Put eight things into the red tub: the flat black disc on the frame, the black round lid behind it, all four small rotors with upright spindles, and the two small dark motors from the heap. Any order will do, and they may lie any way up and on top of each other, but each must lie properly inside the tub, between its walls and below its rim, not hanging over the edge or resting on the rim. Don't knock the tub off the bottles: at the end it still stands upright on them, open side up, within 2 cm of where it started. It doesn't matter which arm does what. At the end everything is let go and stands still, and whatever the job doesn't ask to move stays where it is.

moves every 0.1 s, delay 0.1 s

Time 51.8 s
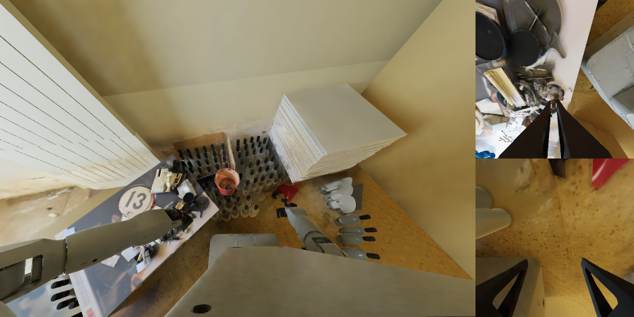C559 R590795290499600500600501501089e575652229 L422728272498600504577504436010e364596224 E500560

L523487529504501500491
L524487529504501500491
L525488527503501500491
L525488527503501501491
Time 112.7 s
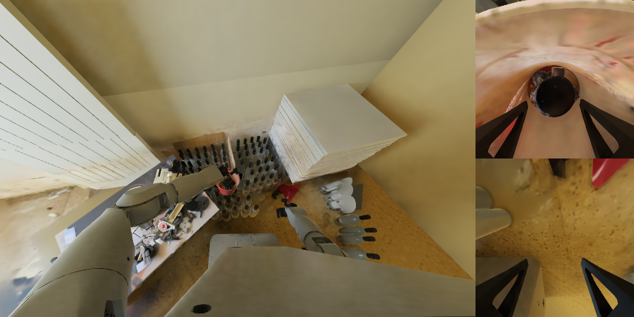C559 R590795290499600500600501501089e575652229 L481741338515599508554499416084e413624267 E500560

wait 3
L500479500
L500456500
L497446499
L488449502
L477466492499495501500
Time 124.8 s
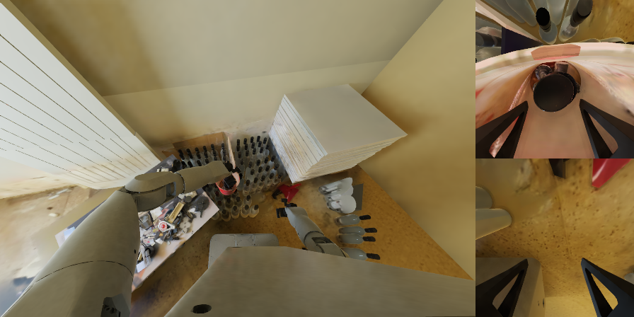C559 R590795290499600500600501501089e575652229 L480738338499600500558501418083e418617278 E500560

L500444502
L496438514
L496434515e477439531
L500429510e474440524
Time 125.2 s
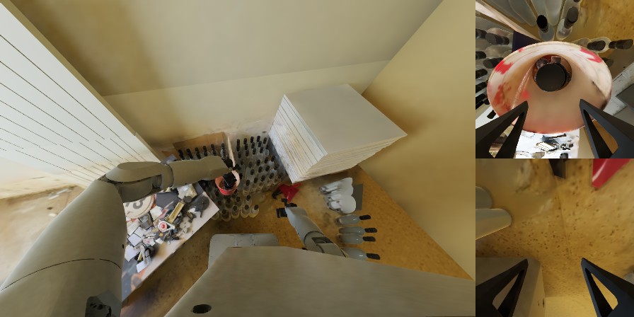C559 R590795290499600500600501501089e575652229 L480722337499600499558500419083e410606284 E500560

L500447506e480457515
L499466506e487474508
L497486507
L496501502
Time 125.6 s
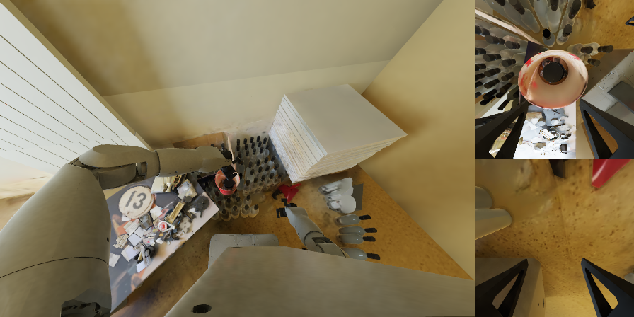C559 R590795290499600500600501501089e575652229 L481705339502600501559500419083e404592289 E500560

L499504497
L501502498
hold
hold
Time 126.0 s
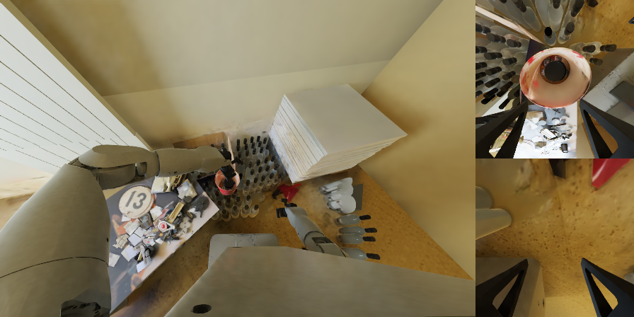C559 R590795290499600500600501501089e575652229 L480706339501600501559500419083e404592289 E500560

hold
hold
hold
hold
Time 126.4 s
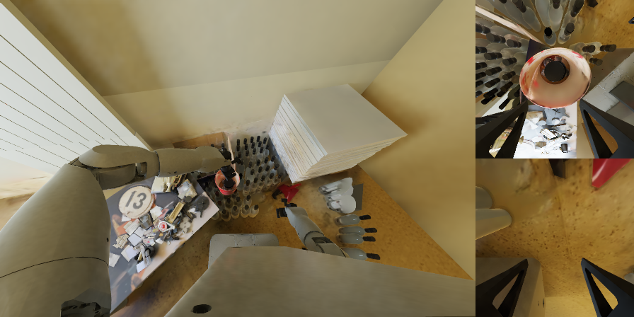C559 R590795290499600500600501501089e575652229 L480706339501600501559500419083e404592289 E500560

hold
hold
hold
hold
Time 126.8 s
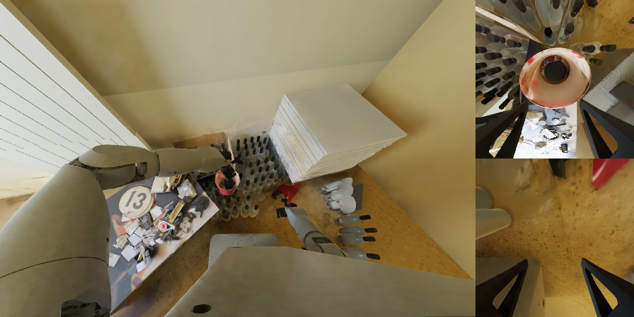C559 R590795290499600500600501501089e575652229 L480706339501600501559500419083e404592289 E500560

hold
hold
hold
hold
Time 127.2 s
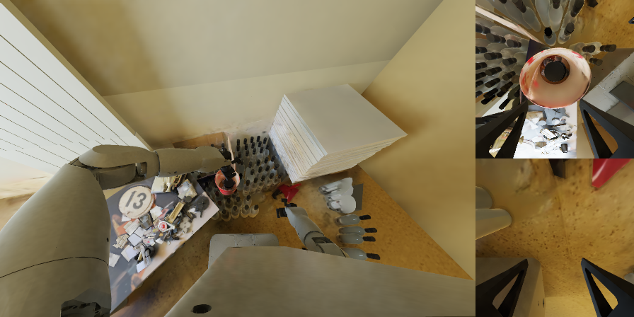C559 R590795290499600500600501501089e575652229 L480706339501600501559500419083e404592289 E500560

done
